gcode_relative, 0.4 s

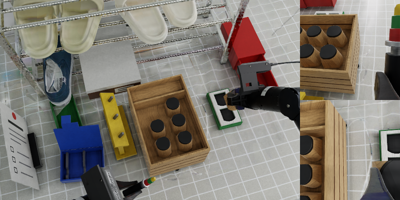R 358 -238 211, 52 21 -83, 5 -98 -21, 38. L 173 83 231, 26 -82 -51, -97 -21 -15, 16. Camera 19 79 997, 43 -10 -90, -22 -98 0

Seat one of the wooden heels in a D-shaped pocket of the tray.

T1 G91 G1 X10.5 Y-7.1 Z-54.4 A-2.8 B-0.7 C-0.1 S0.0
T2 G91 G1 X0.0 Y0.0 Z0.0 A0.0 B0.0 C0.0 S0.0
